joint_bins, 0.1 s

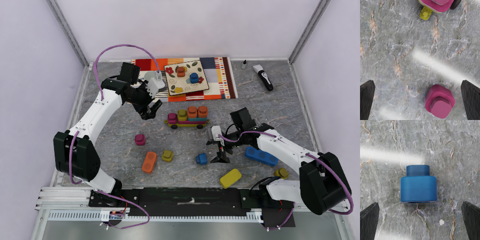R joints 26 73 37 -27 -55 -58, 165 -85 92, -14 85 -50, 99 16 0, 74. L joints -16 90 79 -52 23 39, 331 162 161, 30 -49 -82, -87 -50 -1, 75. Camera -167 8 951, 49 3 -87, 1 -100 -3

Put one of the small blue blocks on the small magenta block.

128 128 128 129 128 128 219 128 128 128 128 128 128 221
